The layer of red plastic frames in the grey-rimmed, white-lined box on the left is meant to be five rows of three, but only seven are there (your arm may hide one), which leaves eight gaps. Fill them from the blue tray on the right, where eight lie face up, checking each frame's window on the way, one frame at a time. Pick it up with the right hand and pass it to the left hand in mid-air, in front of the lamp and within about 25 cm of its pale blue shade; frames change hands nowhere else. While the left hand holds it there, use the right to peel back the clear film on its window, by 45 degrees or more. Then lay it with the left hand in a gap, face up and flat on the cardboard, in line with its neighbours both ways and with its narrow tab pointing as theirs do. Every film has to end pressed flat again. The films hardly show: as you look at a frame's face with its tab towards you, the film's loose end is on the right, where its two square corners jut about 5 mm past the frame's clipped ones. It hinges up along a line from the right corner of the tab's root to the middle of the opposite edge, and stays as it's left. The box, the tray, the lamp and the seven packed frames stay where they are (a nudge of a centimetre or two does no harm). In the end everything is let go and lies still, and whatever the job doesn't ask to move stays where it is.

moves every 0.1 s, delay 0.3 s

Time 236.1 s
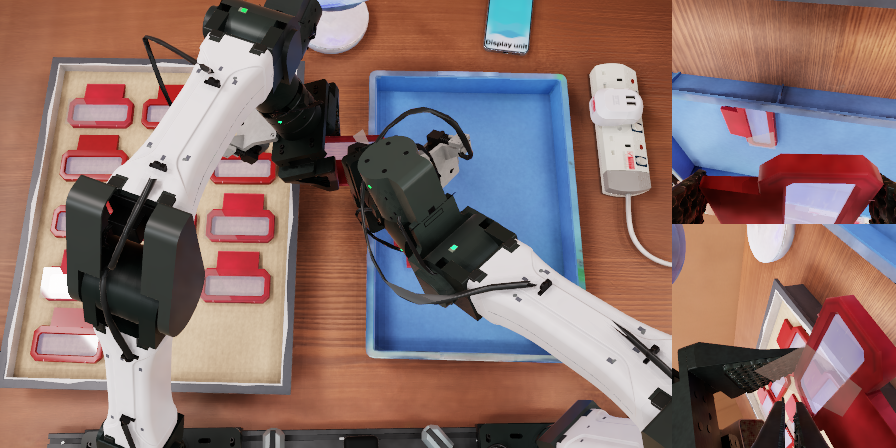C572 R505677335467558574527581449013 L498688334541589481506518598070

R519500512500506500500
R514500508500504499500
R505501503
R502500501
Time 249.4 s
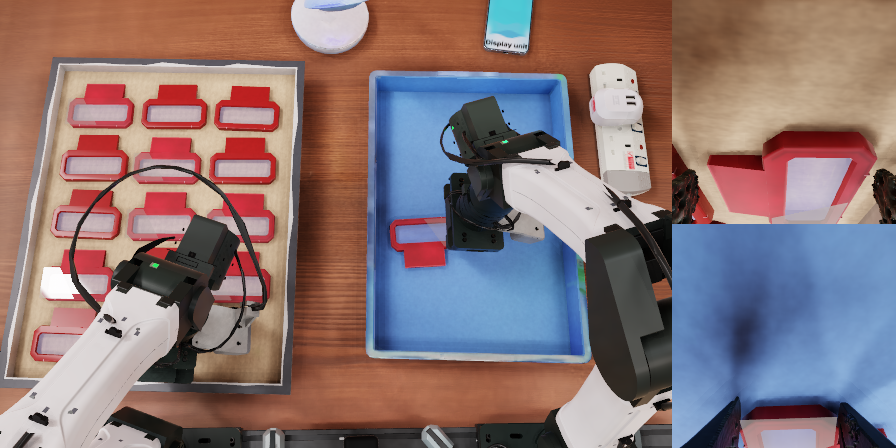C572 R541717319489599498501498400045 L442709282467594503497502400079

R495434523515501504490 L504464510504500498500
R494438524517500504490 L505468510507496497500
R495449522518500503490 L505475510509493496500
R496464518516500502490 L505484508512487495500
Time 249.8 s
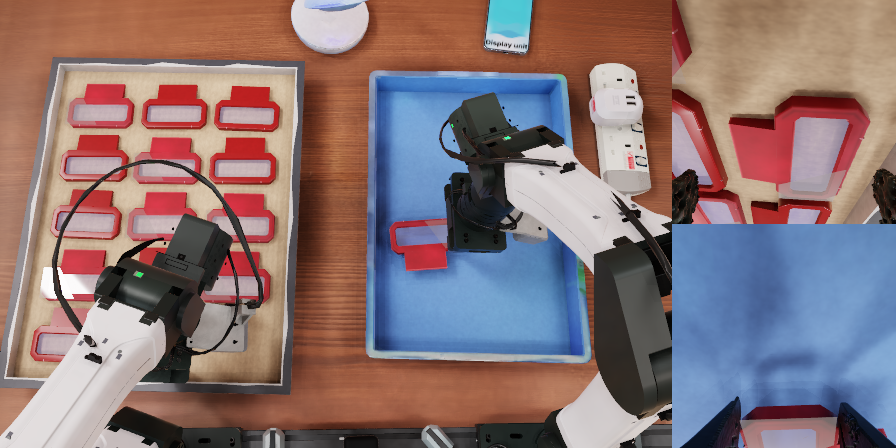C572 R541711317489599497502497400045 L442702282469595507497506400079

R498472516515501501490 L506488508514481493500
R498476515515501501490 L507491509516477491513
R499480512515502501490 L507493508516476490513
R499480511514502500490 L508495508515475489506
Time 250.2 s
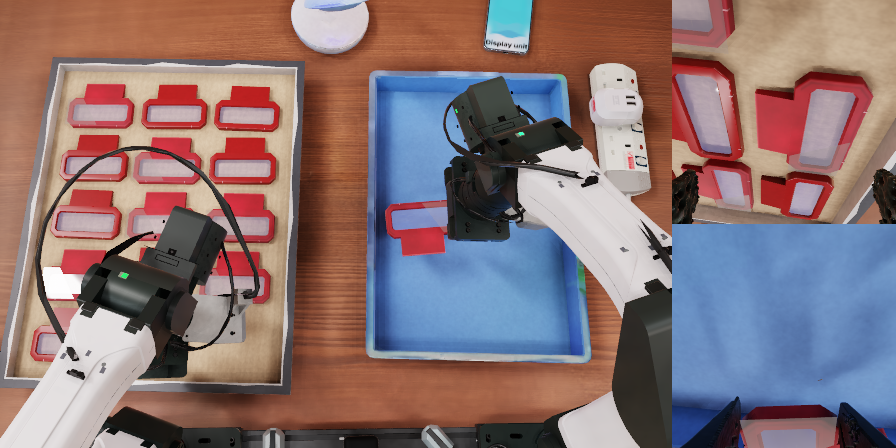C572 R538701321486599507504508400045 L442697284470595512503513401079

R499480511514502500490 L508497506513475488500
R499479512514502500490 L509499506512474488500
R498478512514502500490 L509499506512474487500
R497478513515502500490 L510499507512474486500
